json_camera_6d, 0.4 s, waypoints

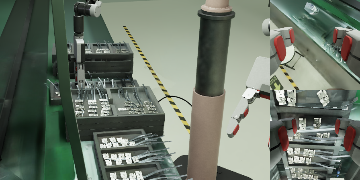R -299 -27 2037, -5 91 42, -23 -42 88, 106. L 333 145 1090, -44 86 -27, -82 -25 51, 106. Base. Camera 890, 0 -91 -42
{"right": {"position": [-0.299, -0.027, 2.037], "rotation": [-0.972, 0.053, -0.227, -0.229, -0.417, 0.880], "gripper": 0.106}, "left": {"position": [0.333, 0.145, 1.090], "rotation": [-0.372, -0.449, -0.812, -0.819, -0.254, 0.515], "gripper": 0.106}, "base": [0.000, 0.000, 0.000]}

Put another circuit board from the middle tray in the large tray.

{"right": {"position": [-0.297, -0.026, 2.039], "rotation": [-0.974, 0.041, -0.224, -0.222, -0.404, 0.888], "gripper": 0.034}, "left": {"position": [0.333, 0.145, 1.090], "rotation": [-0.372, -0.450, -0.812, -0.819, -0.252, 0.516], "gripper": 0.106}, "base": [0.000, 0.000, 0.001]}
